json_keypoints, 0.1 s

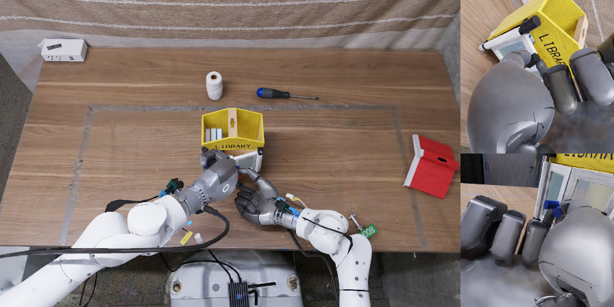R 480 0 136, 73 59 34, 20 -66 72, 12, tips -32 -154 229, -28 -171 229, -14 -149 134, 6 -152 126, 27 -156 120. L 466 53 211, 80 17 -58, 33 -93 18, 11, tips -37 156 228, -38 174 228, -9 137 133, 10 139 129, 36 142 125. Camera 108 25 1037, 43 -1 -90, -1 -100 0
{"right": {"points": [391.6, -70.3, 95.1, 476.6, 10.7, 124.5, 482.9, -10.4, 147.4], "thumb": [-32.5, -154.3, 228.9], "index": [-28.4, -171.1, 228.6], "middle": [-14.3, -149.0, 134.5], "ring": [6.0, -151.6, 125.5], "little": [26.7, -155.6, 120.2]}, "left": {"points": [370.1, 33.2, 279.8, 471.2, 38.5, 213.5, 461.0, 67.7, 207.7], "thumb": [-36.7, 155.7, 227.9], "index": [-37.6, 173.8, 227.7], "middle": [-9.1, 137.4, 132.6], "ring": [10.2, 139.4, 129.0], "little": [36.1, 142.0, 125.5]}}

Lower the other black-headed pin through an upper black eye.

{"right": {"points": [391.6, -70.3, 95.5, 477.8, 6.8, 129.0, 481.8, -6.5, 143.3], "thumb": [-32.5, -154.2, 229.0], "index": [-28.4, -171.0, 228.5]}, "left": {"points": [368.7, 9.5, 286.0, 472.9, 16.1, 226.1, 467.9, 35.2, 222.8], "index": [-37.6, 173.7, 227.6], "middle": [-9.1, 137.5, 132.5], "little": [36.1, 142.1, 125.4]}}
